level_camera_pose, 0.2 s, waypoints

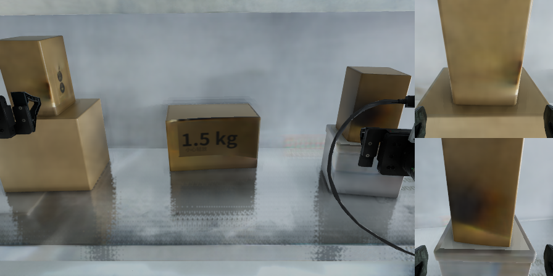R 321 202 470, 14 1 99, 99 -1 -14, 98. L -357 149 504, -2 1 100, 100 -1 2, 97. Camera 369, 0 40 92, 100 1 0
R580550367514501599599499486098 L411537376498501600600499502097

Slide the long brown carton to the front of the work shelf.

R580550367514501599599499486096 L411537376497501600600499503097
